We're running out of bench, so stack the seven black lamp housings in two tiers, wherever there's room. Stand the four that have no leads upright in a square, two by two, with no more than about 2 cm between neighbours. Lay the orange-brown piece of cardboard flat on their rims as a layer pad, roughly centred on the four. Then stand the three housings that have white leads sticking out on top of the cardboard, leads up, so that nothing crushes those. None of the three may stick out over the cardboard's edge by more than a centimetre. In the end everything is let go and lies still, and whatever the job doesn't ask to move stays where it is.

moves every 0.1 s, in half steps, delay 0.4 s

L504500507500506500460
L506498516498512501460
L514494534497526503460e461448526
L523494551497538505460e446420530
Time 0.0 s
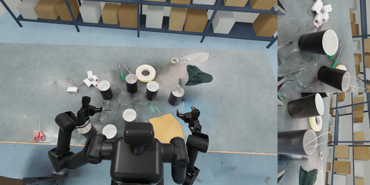C561 R581772375477529593597502524107e570796258 L418775380522561576596501471107e382774280

L528498562492550506466
L532500571490558508479
L531498577491558510493
L531504569490552508500
L506508545492530506500
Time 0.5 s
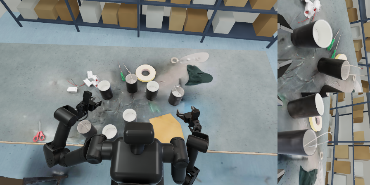C561 R581772375477529593597502524107e570796258 L424773391542563565583501445039e375757288

L495512540494526509500
L514506546492538506500
L508512537492530508500
L504512526495516505500
L502508511498506501500
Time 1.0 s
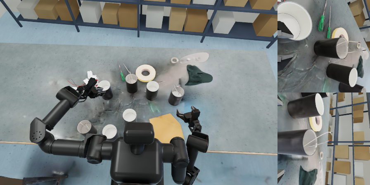C561 R581772375477529593597502524107e570796258 L431770406563567540553501415033e369720306

L501502504
hold
hold
hold
L503506503
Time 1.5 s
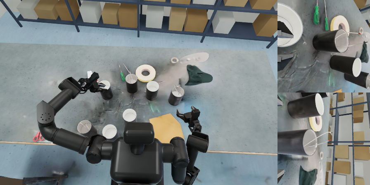C561 R581772375477529593597502524107e570796258 L432771412565571528539500408033e376706318

L505512503
L507528504
L507540506
L505546503
L504546501
L502532500
L500520498
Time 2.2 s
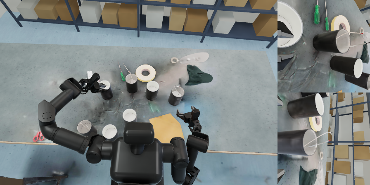C561 R581772375477529593597502524107e570796258 L434775413565570528539500408033e376706319

L500508500500500500467
L500502500500500500467
L500500502502500500480
L500500500500500500491
L502500499500500500491
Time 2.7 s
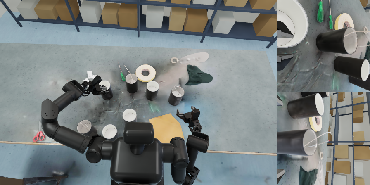C561 R581772375477529593597502524107e570796258 L434783413565570528539499408020e377709322

L502500499500500500491
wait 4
L502496499
L503490497500502500491
L514482483500514500491
L525476473502522500491
L543472457502536499491
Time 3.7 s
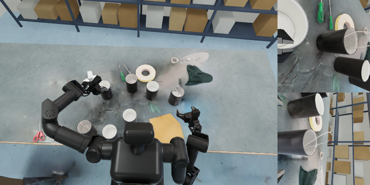C561 R581772375477529593597502524107e570796258 L434783413565571528540500408009e377709322

L559474440502548499491
L568480430502554500491
L574484423502558500491
L568490430502556500491
L563494435502552500491
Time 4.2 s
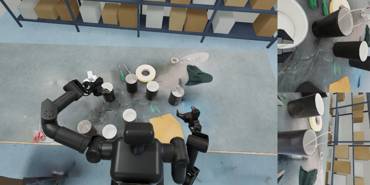C561 R581772375477529593597502524107e570796258 L441780404570571513519499402009e377708322

L547506451500538500491
L533514467500526498491
L516520485500512500491
L507520498
L503514505
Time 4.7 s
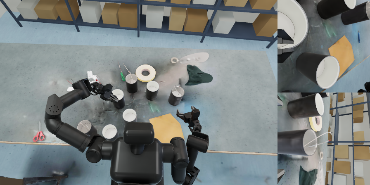C561 R581772375477529593597502524107e570796258 L459778384567571477468499405009e382706329

L501508504
L501502504
L501498504
L501498504
L501498504
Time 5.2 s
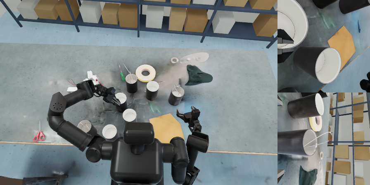C561 R581772375477529593597502524107e570796258 L461783381565571473463499407009e384707332

L501498504
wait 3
R490500506499494498460 L500498502502500499520
R481500512497490497460 L500498500500500498520
R459500525494476492460 L498500500500500500516
R442498536491464487460e602476547 L498502500500500502505
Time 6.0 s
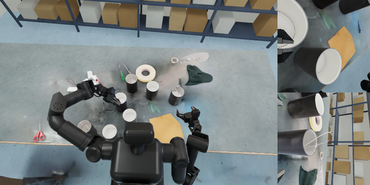C561 R581772375477529593597502524107e571795259 L461783382565571473463499407009e384707332

R424496550487454485467e625462579 L498492500
R414498558486450482480 L498482500
R408496560486444480493 L499460496
R406496560486444480500 L499442496499500498500
R409494563486446480500 L507430479501500486500
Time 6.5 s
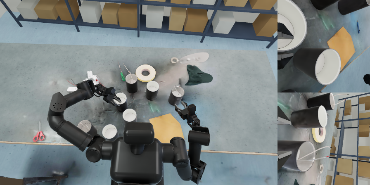C561 R569773382458538582588497547039e588790271 L461782382566571474463500407029e383707331

R407494562484444480500 L512432460504498476500
R411494563487444478500 L521450429503494470500
R413492564487446478500 L529466406502492467500
R423492554488454481500 L520490390499490479500
R431490547491460486500 L511504385498486493500
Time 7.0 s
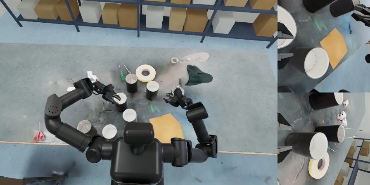C561 R547773396433555550557494582033e608775300 L462769380570566475463504407029e380707325

R453494534494474490500 L486514394497486503500
R472496522498486493500 L463520405498486508500
R489498510499492498500 L444518431498482518500
R495500503 L434524447494480527500
R500500502 L450518468494484523500
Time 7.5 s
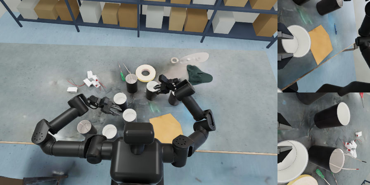C561 R527772408429569513517499599033e604756331 L465766355581556482474507404029e368733298

L468510480496490516500
L484506490498496508500
L497502495
L501502496
L501502496
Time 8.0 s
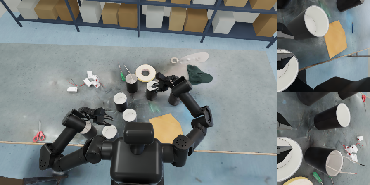C561 R525771410430571508512500599033e601754336 L451771341571570492487501401029e373757276

L501502496
L501502496
L501502496
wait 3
L500508498
L502514499
L507528496
L509542496
L508546494
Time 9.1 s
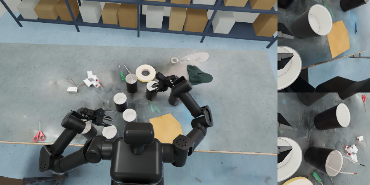C561 R525771410430571508512500599033e601754336 L450772340570571492488500401029e373757274

L505544495
L502530499
L500518498e496488493
L500508502500498500471e495488497
L498504501500500502471
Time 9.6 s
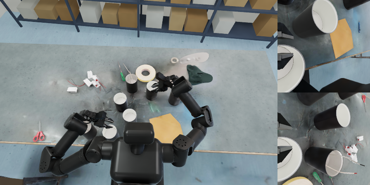C561 R525771410430571508512500599033e601754336 L452781339570571492488501401029e374758271

L500500502500500500483
L500500502500500500491
L498500501500500500491
L498500501500500500491
hold
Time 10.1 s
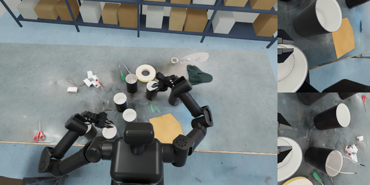C561 R525771410430571508512500599033e601754336 L452783339570571491488500401010e374756269

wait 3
L499494504
L499488506500496500491
L498482524502486500491
L497476538502476500491
L492476566502462500491
L490478586502450500491
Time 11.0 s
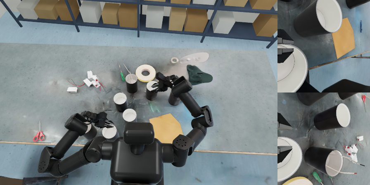C561 R525771410430571508512500599033e601754336 L451783339570571492489499401010e374756271

L486482595504444501491
L484484601504442501491e492500570
L490488592502450500491e492494576
L493492583504456501491
L505500559504470501491
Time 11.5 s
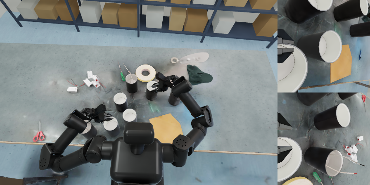C561 R525771410430571508512500599033e601754336 L448779358567571520530499405010e373758279

L515506541502484499491e493480531
L518514521500494498491e487470509
L511524507
L508520500
L504510501
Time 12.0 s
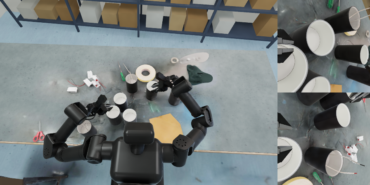C561 R525771410430571508512500599033e601754336 L448779376556570544562500421010e373758293

L504502501
L504500499e497492497
L504498501e497492497
hold
hold
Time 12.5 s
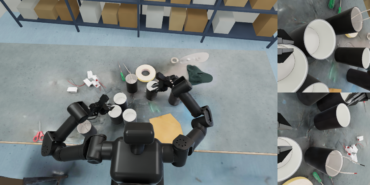C561 R525771410430571508512500599033e601754336 L449783377555571544562500422010e372756294

hold
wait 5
R498506501 L500500500500500500520
R498514501 L500500500500500500520
R495530503 L500500498500500500516
R493544502 L499502498500500500505
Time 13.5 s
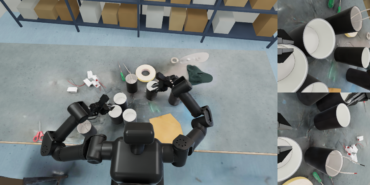C561 R525771410430571508512500599033e601754336 L449783377555571544562500421010e371755294

R494548501 L499492498
R496546499 L500484498e492480506
R498534500 L498460501e489462514
R500522500 L494442501
R500510500500502500467 L478436491508500502500
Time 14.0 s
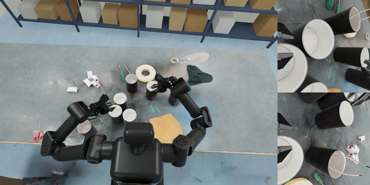C561 R523778411430571508511500599033e600757335 L450782377556570544562500421029e371754294

R500504500500502500467 L464442477514500503500
R500502500500500500481 L448464453518500502500
R500502500500500500490 L429484434520502503500e537576361
R500500498500500500490 L421492415514502501500e545536311
R500500500500500500490 L415502401505504505500
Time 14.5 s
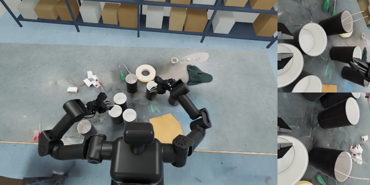C561 R523783411430571509512500599010e600759334 L446769374556569546561503421029e372752289

L415500398499504504500
L419496399497502503500
L420508403493506502500
L422522403489510502500e573466402
L430534415482514500500e541450432
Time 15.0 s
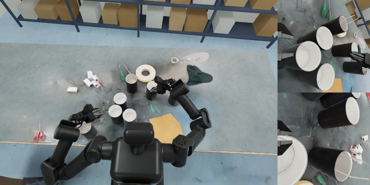C561 R523783411430571509512500599010e600759334 L430765355558564550556514418029e382763259

L438540425478516499500
L459530449482514498500
L474520469486508497500e491450486
L487510485492504498500e491456487
L494506490494500501500
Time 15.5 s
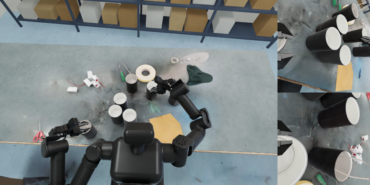C561 R523783411430571509512500599010e600759334 L410769330563569534542506410029e398756233

hold
hold
hold
hold
R499494498
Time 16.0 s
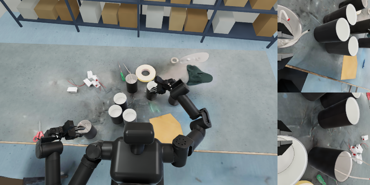C561 R523783411430571509512500599010e600759334 L407771326565570528539500408029e397750231

R497488495500498500490
R483482477500486500490
R470474462500474500490
R450472441502458500490
R438476424504448501490
R429482411502440500490
R426486406502438500490
R431490418502446500490
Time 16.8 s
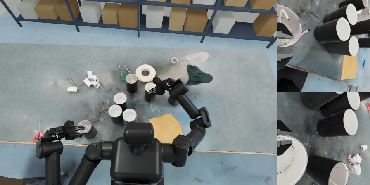C561 R518780403430571495494502600010e598758336 L407771326565571528539500408029e397749231

R438496425502452500490
R451504447502468500490
R461514466502480500490e486486515
R476518482502490500490e500482510
R489518495
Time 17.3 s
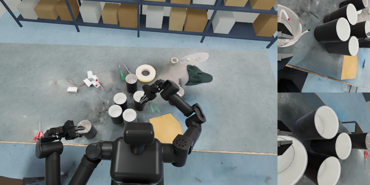C561 R500778380441571461445501584010e591758341 L407771326565571528539500408029e397749231

R496514501
R498510501
hold
Re504492501
Re506490501
